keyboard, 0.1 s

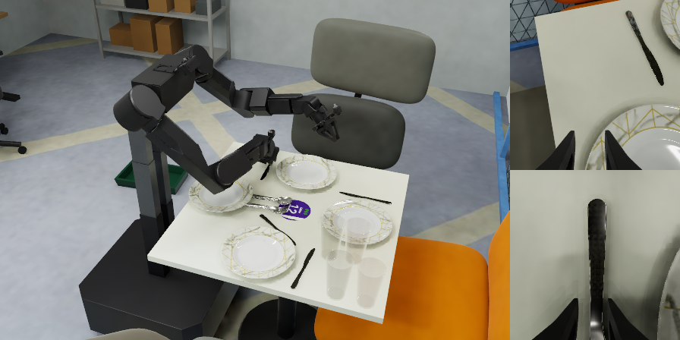R 59 1202 1817, 17 87 46, 94 -1 -33, 22. L 331 1073 1801, 60 67 -43, -57 -1 -82, 22. Camera 1221, 0 56 83, 100 0 0

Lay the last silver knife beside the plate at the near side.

R> a2 r15 s12 L> x1
